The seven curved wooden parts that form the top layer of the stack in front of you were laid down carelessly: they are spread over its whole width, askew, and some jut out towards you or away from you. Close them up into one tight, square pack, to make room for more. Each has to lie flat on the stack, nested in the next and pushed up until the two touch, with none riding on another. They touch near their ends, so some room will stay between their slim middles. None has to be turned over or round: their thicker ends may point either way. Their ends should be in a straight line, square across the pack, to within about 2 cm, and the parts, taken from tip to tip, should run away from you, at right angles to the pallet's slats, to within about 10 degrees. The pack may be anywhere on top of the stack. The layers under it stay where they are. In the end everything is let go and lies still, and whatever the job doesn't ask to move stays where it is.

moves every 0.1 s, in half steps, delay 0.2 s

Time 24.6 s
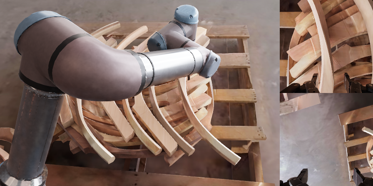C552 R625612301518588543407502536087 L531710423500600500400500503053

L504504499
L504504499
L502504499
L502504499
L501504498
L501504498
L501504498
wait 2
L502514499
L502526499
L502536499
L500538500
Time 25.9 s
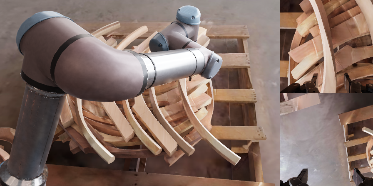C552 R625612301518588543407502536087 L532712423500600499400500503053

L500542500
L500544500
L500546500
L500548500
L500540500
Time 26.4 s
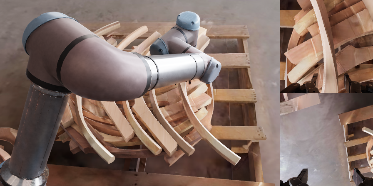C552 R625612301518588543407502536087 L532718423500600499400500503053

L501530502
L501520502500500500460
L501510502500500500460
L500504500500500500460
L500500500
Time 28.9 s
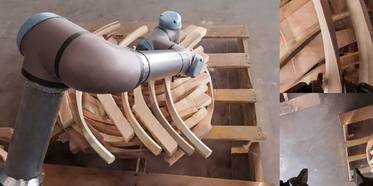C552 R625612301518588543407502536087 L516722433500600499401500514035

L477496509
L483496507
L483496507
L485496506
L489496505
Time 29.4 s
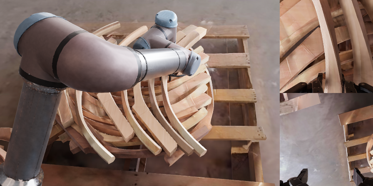C552 R625612301518588543407502536087 L514722434500600499401500515035

L491496505502498499514
L493496504502498499509
L493490504502498499509
L493486504500498500509
L497458503
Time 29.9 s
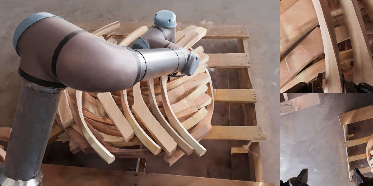C552 R625612301518588543407502536087 L514722434500600500401500514039

L499434502
L499426504500500500510
L499426502502500499510
L499444502502500499510
L499460502502500499509
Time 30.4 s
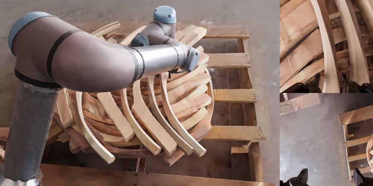C552 R625612301518588543407502536087 L513716434500600499401500514044

L499474502
L499484504
L499488504
L499490504
L499492502
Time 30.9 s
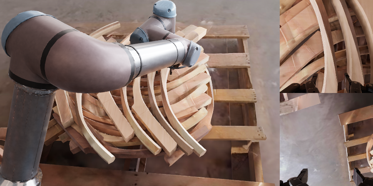C552 R625612301518588543407502536087 L513712434500600499401500514053

L499492502
L499494502
L499494502
L499496502
L499496502
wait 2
L459498510
L362498525500494500500
L239498532500488500500
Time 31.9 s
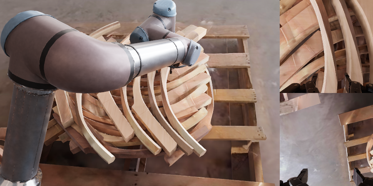C552 R625612301518588543407502536087 L513711435500600500401500514053

L256500527500490500500
L183502512500486500500
L259502501500490500500
L229502484500488500500
L264502476500490500500
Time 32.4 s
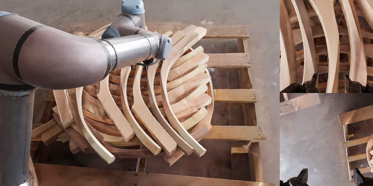C552 R625612301518588543407502536087 L478711439500600500400500509053

L322502476500492500500
L382502482
L436502487
L469502492
L486502496
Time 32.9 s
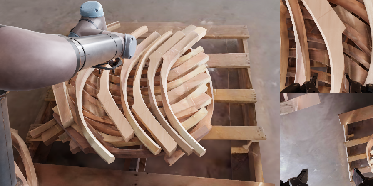C552 R625612301518588543407502536087 L450711436500600500400500505053

L493502498
hold
hold
hold
hold
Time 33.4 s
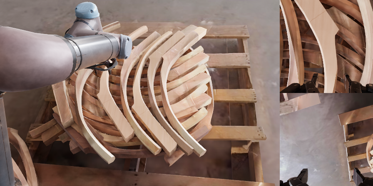C552 R625612301518588543407502536087 L448711436500600500400500504053

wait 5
L502514499
L502526499
L502536499
L501542498
L499546498
L499548498
L499550498
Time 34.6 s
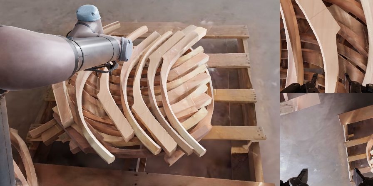C552 R625612301518588543407502536087 L449715436500600500400500504053

L499550498
L499542498
L499532498
L498522499500500500460
L498512499500500500460
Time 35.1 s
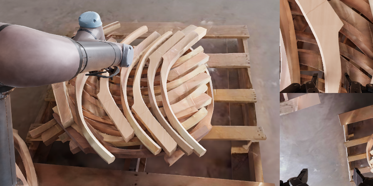C552 R625612301518588543407502536087 L449721436500600500400500504053

L498506499500500500460
hold
L498496499498500501463
L498492499498500501466
L502492487498498501466
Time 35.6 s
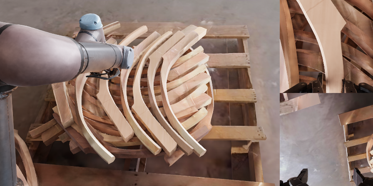C552 R625612301518588543407502536087 L449722436500600500400500504035

L505492476500496500466
L509492473
L513494465
L514494463502496499490
L512494463
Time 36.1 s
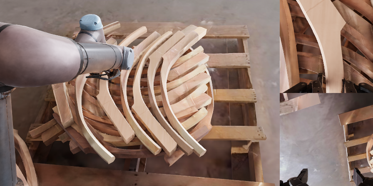C552 R625612301518588543407502536087 L449722433500600499400500503035

L514496461500496500490
L516498460
L514498463500496500490
L516498462
L516498460502494499490
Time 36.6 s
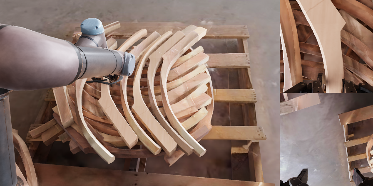C552 R625612301518588543407502536087 L451722427500600499400500501035

L514498463
L517496472
L520496482
L520496490
L518496497
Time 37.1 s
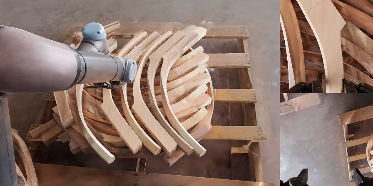C552 R625612301518588543407502536087 L454722422500600500400500499035

L512496499
L509496502
L504496501
L504496501
L502496501500500500514
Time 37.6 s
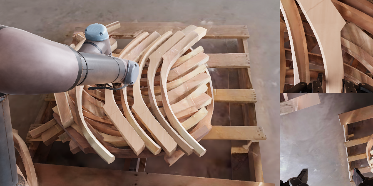C552 R625612301518588543407502536087 L455722421500600500400500499035

L501496502500500500509
L501490502500500500509
L501486502500500500509
L501460502
L500436500
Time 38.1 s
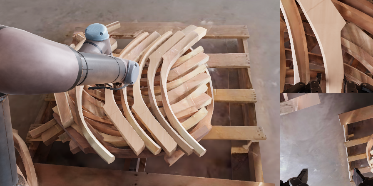C552 R625612301518588543407502536087 L455722421500600500400500499044

L500428500500500500510
L500430500500500500510
L500448500500500500510
L500464500500500500509
L500478500
